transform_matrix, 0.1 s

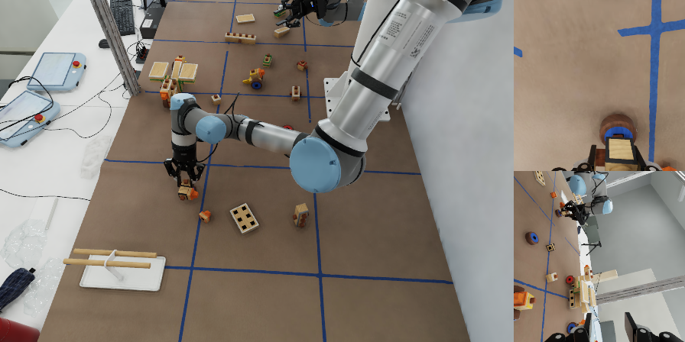R 353 -159 278, 85 51 -14, 26 -15 95, 45. L 660 519 52, 7 36 -93, -99 14 -2, 43. Camera 385 1124 1007, 2 -57 -82, -100 -4 0
right matrix: -0.468 0.255 0.846 0.353 0.845 -0.153 0.513 -0.159 0.260 0.955 -0.144 0.278; gripper: 0.045
left matrix: -0.128 -0.989 0.068 0.660 -0.920 0.144 0.363 0.519 -0.369 -0.016 -0.929 0.052; gripper: 0.043

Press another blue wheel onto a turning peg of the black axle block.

right gripper: 0.046
left matrix: -0.134 -0.988 0.076 0.659 -0.919 0.153 0.362 0.520 -0.370 -0.022 -0.929 0.052; gripper: 0.003
